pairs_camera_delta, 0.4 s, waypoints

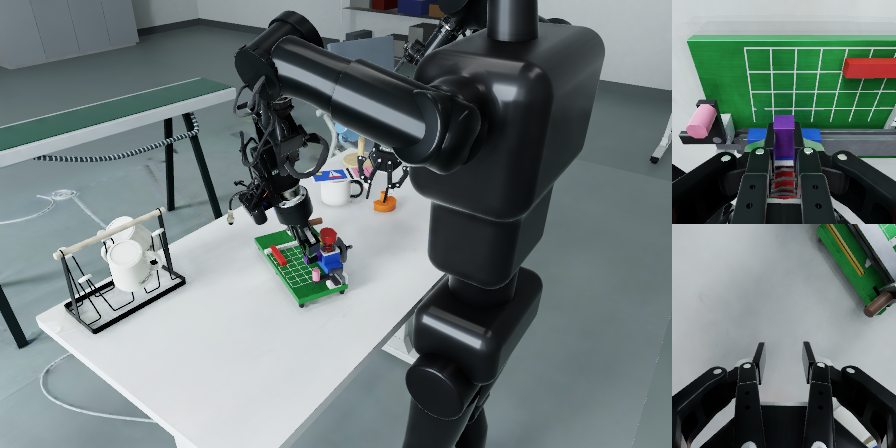R 101 -69 1282, -21 96 18, -97 -23 9, 40. L -55 67 1103, 23 76 61, -47 -47 75, 16. Camera 704, 0 -86 -52

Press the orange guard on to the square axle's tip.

R: position x=+15 y=-30 z=+42 rotation rx=+19.1 ry=-14.4 rz=-8.8 grip=+1 | L: position x=+0 y=+0 z=+0 rotation rx=+0.0 ry=+0.1 rz=+0.0 grip=-16
